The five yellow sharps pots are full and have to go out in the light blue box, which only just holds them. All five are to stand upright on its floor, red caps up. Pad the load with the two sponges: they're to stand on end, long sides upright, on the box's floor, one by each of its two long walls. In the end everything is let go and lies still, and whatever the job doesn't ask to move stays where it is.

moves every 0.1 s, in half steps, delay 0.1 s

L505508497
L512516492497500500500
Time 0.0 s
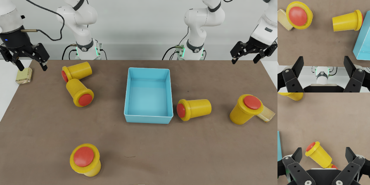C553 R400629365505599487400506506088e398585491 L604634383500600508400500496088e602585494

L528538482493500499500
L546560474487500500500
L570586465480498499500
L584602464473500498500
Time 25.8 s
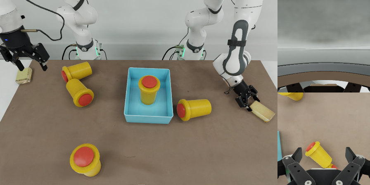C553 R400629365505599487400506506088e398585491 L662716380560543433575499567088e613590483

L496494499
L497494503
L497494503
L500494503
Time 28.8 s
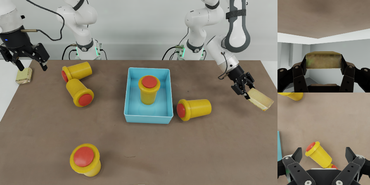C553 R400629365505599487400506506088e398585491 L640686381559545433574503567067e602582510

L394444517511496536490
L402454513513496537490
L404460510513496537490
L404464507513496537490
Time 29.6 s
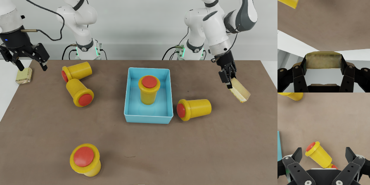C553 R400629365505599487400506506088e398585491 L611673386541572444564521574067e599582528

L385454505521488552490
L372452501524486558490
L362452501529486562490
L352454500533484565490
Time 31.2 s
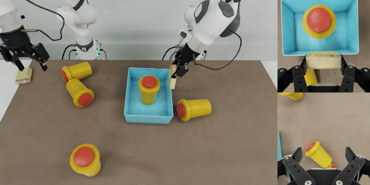C553 R400629365505599487400506506088e398585491 L537665398462592502507501600067e600582510

L465504470502496513490
L468498470499498510490
L471496470499498510490
L471496470499498510490
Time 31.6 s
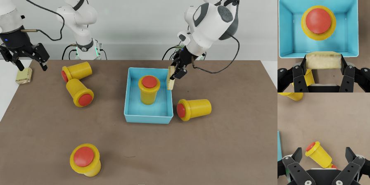C553 R400629365505599487400506506088e398585491 L536667398461592503506499600067e599582508

L471498470499498510490
L475500474499500507490
L483504480
L490504487
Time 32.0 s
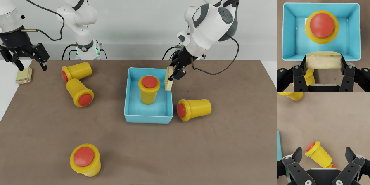C553 R400629365505599487400506506088e398585491 L533666395457590503504499600067e598582506

L497502495
hold
L503496503
L503496505
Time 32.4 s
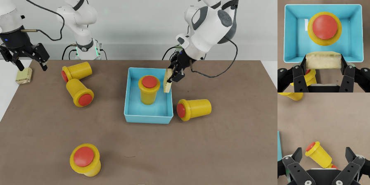C553 R400629365505599487400506506088e398585491 L532667393457590503505499600067e597583504

L502496507
L502496507
L502498507
L502498507
L502498507
L502498507
L502506507
L499514507
L498540506
L496562505
L495582503
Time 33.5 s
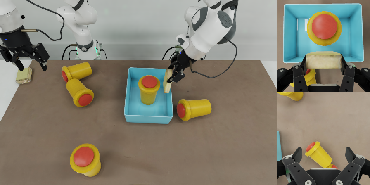C553 R400629365505599487400506506088e398585491 L532669394457590503506499600067e597583504

L494594500
L493594496
L492592494
L491582492
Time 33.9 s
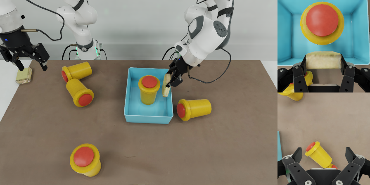C553 R400629365505599487400506506088e398585491 L532680395456590503505500600067e596583502

L492574491
L491564492
L492558494
L492550494
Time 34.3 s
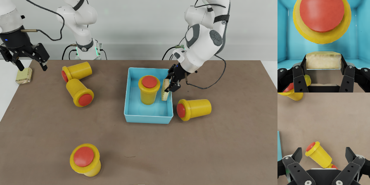C553 R400629365505599487400506506088e398585491 L532689395456590503505499600067e594584499

L492544494
L492536494
L492530494
L492524494
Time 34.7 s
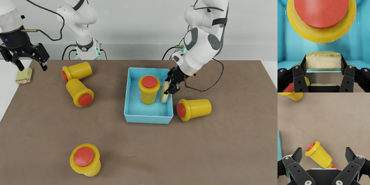C553 R400629365505599487400506506088e398585491 L532693395456590503505499600067e593585497

L492520494
L492518494
L492516494
L494516495
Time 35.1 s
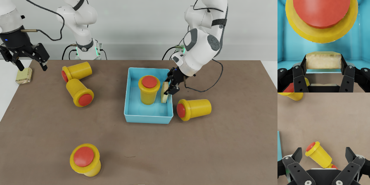C553 R400629365505599487400506506088e398585491 L531694395456590503505500600067e593585496

L497512495
L500504494
L500498494
L500496494
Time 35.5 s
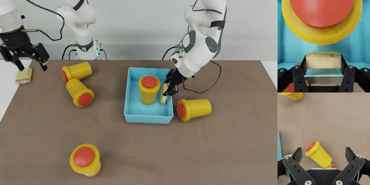C553 R400629365505599487400506506088e398585491 L531696395457590503505500600067e592585495

L500496494
L501496496
hold
hold
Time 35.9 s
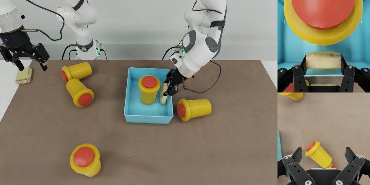C553 R400629365505599487400506506088e398585491 L531696394457590502505500600067e592585495

hold
hold
hold
hold
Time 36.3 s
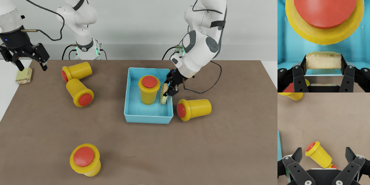C553 R400629365505599487400506506088e398585491 L531696394457590502505500600067e592585495

L500500503501500498522
L500500503501500498522
L500500503501500498522
L500500503501500498515
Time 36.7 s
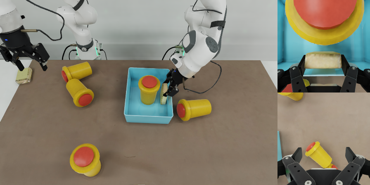C553 R400629365505599487400506506088e398585491 L531696394457590502505500600080e592585495

hold
hold
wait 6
L503488500
L502474501
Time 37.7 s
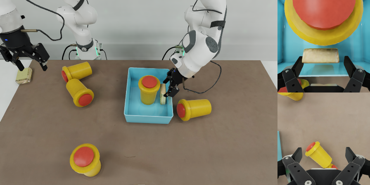C553 R400629365505599487400506506088e398585491 L531696394457590503505499600088e592585495

L504436498500498497500
L505404497501496496500
L535406462503486479500
L564422428504476464500
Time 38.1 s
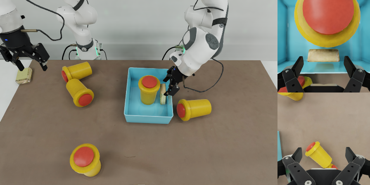C553 R400629365505599487400506506088e398585491 L531689392460591503504498600088e593585495

L580462403503468453500
L581500390503466450500
L565532393504470456500
L552546399503476463500
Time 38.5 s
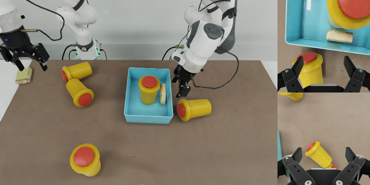C553 R400629365505599487400506506088e398585491 L543681381482598500488498599088e592586492

L534540421502484476500
L522526443500490484500
L510510467501494493500
L506498484
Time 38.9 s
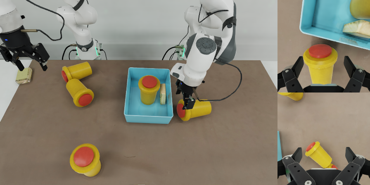C553 R400629365505599487400506506088e398585491 L549688370495600500478499598088e588592481

L502492494
L501492498
L500494500
L500494500
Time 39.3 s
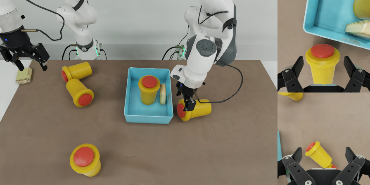C553 R400629365505599487400506506088e398585491 L549688368496600501477498597088e587593479

L500496500
hold
hold
hold
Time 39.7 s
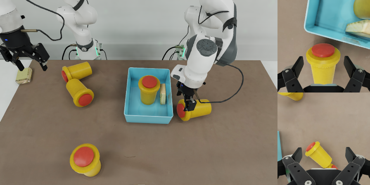C553 R400629365505599487400506506088e398585491 L550688368496600500477499597088e587593479

hold
hold
hold
hold
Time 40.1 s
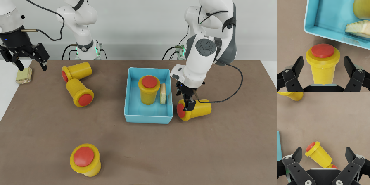C553 R400629365505599487400506506088e398585491 L549688368497600500478499597088e587593479

L502506501
L502514501
L502536501
L502558501
L503576500
L503586497
L503580497
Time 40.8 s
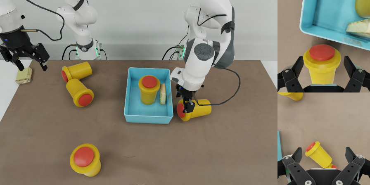C553 R400629365505599487400506506088e398585491 L550694369497600501477498597088e586594478

L504572498
L504558498
L504546498
L504534498
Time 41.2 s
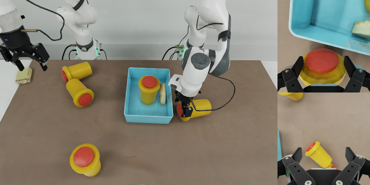C553 R400629365505599487400506506088e398585491 L550704369498600502477498597088e585595476

L503526497496502505500
L503518497496502505500
L501514498
L501512498
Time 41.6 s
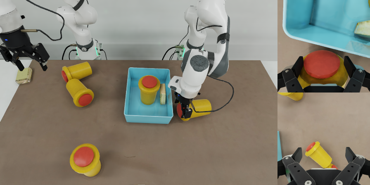C553 R400629365505599487400506506088e398585491 L551706369498600501477498597088e585596475

L501510498
L501510498
L501510498
L501508498
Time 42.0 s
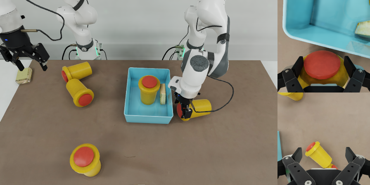C553 R400629365505599487400506506088e398585491 L551707369498600500477499597088e585596475

L500506500
hold
L496500502
L493498502
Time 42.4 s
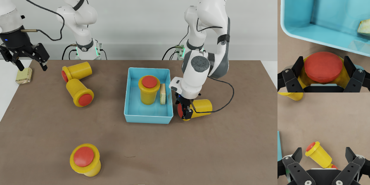C553 R400629365505599487400506506088e398585491 L552708368498600500478500598088e585596475

L493498502
L493498502
L496498502
hold
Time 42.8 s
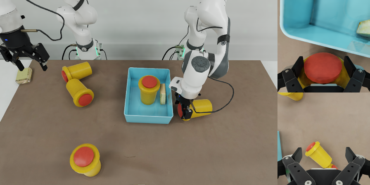C553 R400629365505599487400506506088e398585491 L551708369497600500478499598088e585596475

hold
hold
L500498500500500500460
L500498500500500500460
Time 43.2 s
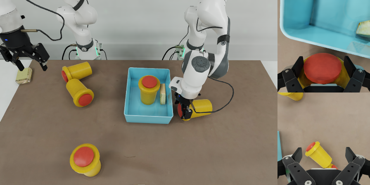C553 R400629365505599487400506506088e398585491 L551708369496600500478499598088e585596475

L500498500500500500460
L500498500500500500460
L500498500500500500460
L500498500500500500460
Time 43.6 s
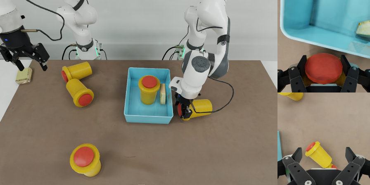C553 R400629365505599487400506506088e398585491 L551708369496600500478499598076e585596475

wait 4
L500484500
L500472500
L500436503491492498490
L499406504487484497490
L500376513474468494490
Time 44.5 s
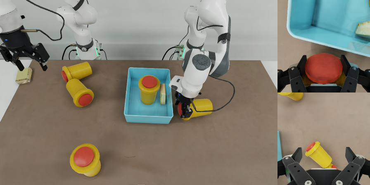C553 R400629365505599487400506506088e398585491 L550704368495600498477501597076e586595477

L500362524464456490490
L500368537457450492490
L499380547453448494490
L502398549453450499490
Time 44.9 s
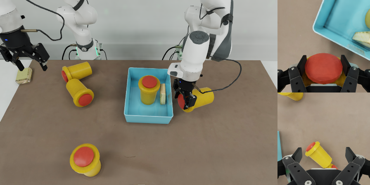C553 R400629365505599487400506506088e398585491 L548685368499598480458518589076e589588488

L504410551453452502490
L501420548454454505490
L498426548454456508490
L492428549451458511490
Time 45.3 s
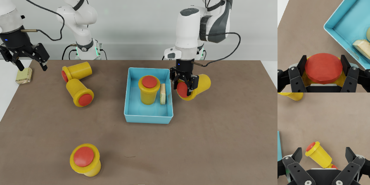C553 R400629365505599487400506506088e398585491 L547671373506591459437535570076e595583503

L490430549451460514490
L491430550452462517490
L494430550452464517490
L497430550449466520490
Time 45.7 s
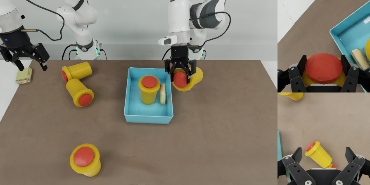C553 R400629365505599487400506506088e398585491 L544661380510580441422544546076e600581514

L495430549448466521490
L494432553446468523490
L492432556445470524490
L492432562444470526490
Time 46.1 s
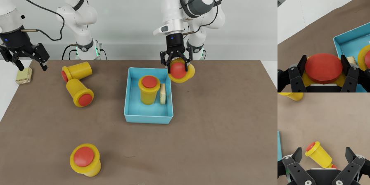C553 R400629365505599487400506506088e398585491 L541652387513565425412542521076e602582525

L494430566443472527490
L493428573440472530490
L491428579437474533490
L486436588435478533490
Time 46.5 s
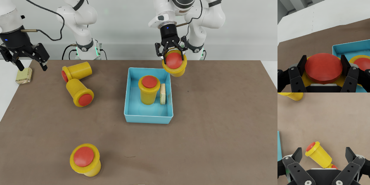C553 R400629365505599487400506506088e398585491 L536645396516547413405530498076e602583536

L482444595435482533490
L481472589439486532490
L484494581443490530490
L492512556452494525490
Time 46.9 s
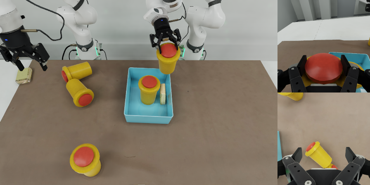C553 R400629365505599487400506506088e398585491 L532643411520525405402511482076e602586546

L497520531459498520490
L499510510470500514490
L497502497477502512490
L491492492484502507490
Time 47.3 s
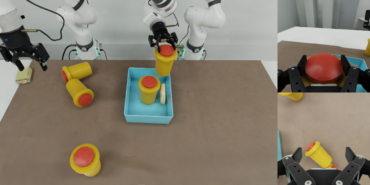C553 R400629365505599487400506506088e398585491 L532649418522512403402499478076e600587549

L488486490488502505490
L485484490489504504490
L483484489489504504490
L482484490489504504490
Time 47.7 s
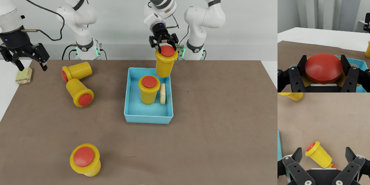C553 R400629365505599487400506506088e398585491 L533649418522510403403498477076e599588550

L482484490490504502490
L484488491493504502490
L485492493
L490494494
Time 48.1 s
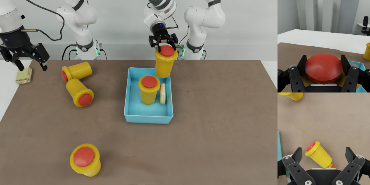C553 R400629365505599487400506506088e398585491 L532648417521506402402496479076e598587549

L493496496
L497498497
hold
hold
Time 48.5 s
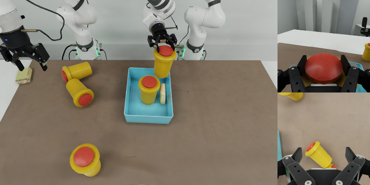C553 R400629365505599487400506506088e398585491 L530647416520506402402495479076e598587547

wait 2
L502508501
L502516501
L502542501
L503564503
L504584501
L504594501
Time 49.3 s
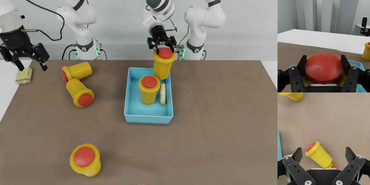C553 R400629365505599487400506506088e398585491 L530652416520505402402495480076e596586545

L504592501
L504588501
L504578501
L504570501
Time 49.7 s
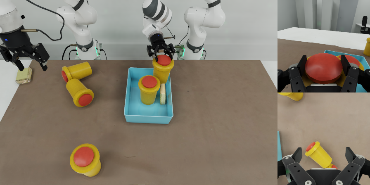C553 R400629365505599487400506506088e398585491 L530664416520505402402495480076e591584536

L502560501
L498552499503500497490
L494540498504500495490
L490530497505498494490
